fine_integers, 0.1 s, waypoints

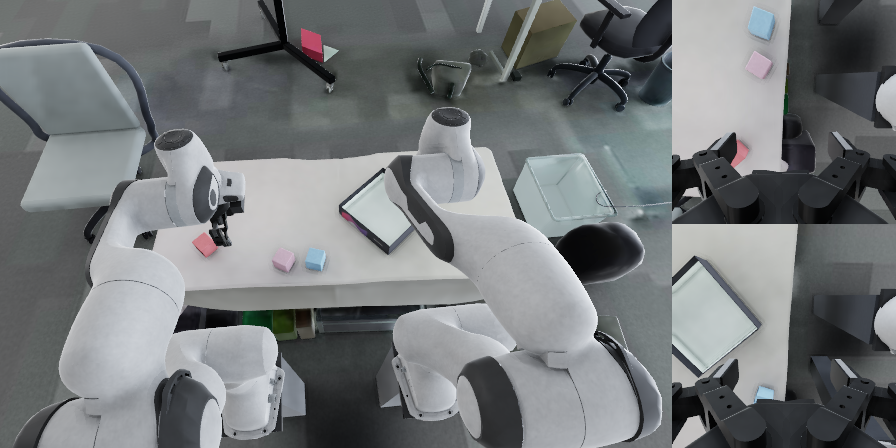R 324 -247 403, -2 1 -100, -100 -1 2, 85. L 325 255 403, -1 -2 -100, -100 -2 1, 85. Camera -162 -6 1209, 51 -2 -86, -8 -100 -2
32435,-24739,40288,22305,-22039,-276,8490,32515,25500,40275,22252,-21872,133,8500

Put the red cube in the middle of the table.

32435,-24739,40288,22305,-22039,-276,8490,35200,29007,37720,23594,-20466,178,8500
